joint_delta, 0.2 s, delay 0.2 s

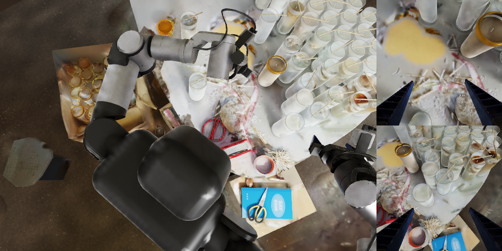R joints -24 -139 23 -116 -155 28 -119, 429 -323 293, 65 28 -70, 40 -92 0, 102. L joints -86 47 -53 -95 60 88 28, 527 87 181, 55 -4 -83, -6 -100 1, 94. Camera 60 -39 1023, 17 14 -98, 62 -79 0

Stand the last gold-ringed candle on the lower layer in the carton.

R500500500500500500500501 L424355486740497373710501
